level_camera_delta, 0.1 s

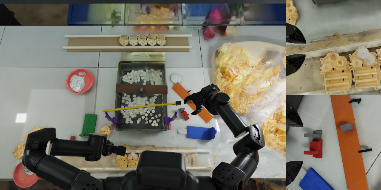R 309 1273 379, -23 97 -12, 50 0 -87, 72. L -202 1322 123, 7 100 6, -16 7 -98, 23. Camera 1389, 0 94 35, 100 0 0

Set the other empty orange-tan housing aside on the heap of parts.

R500500500500500500501 L518495477499493502499
